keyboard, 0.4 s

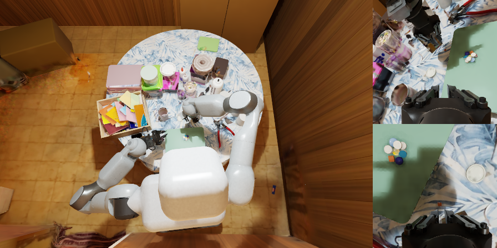R 39 1303 462, 10 99 7, -52 -1 86, 15. L -145 1202 345, 45 73 50, 27 42 -86, 18. Camera 1360, -1 95 32, 100 1 0

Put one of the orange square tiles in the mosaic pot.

R> d2 f19 L> x1
